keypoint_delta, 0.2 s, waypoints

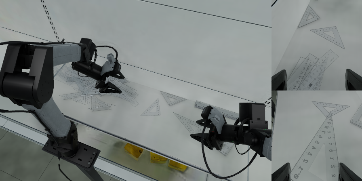R 225 637 278, -71 60 38, 50 3 87, 60. L -63 614 468, 82 56 -9, -11 1 -99, 71. Camera 725, 0 82 58, 100 0 0

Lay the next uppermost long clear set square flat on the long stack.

R537507481500498501492494495 L485510511511496513489504523
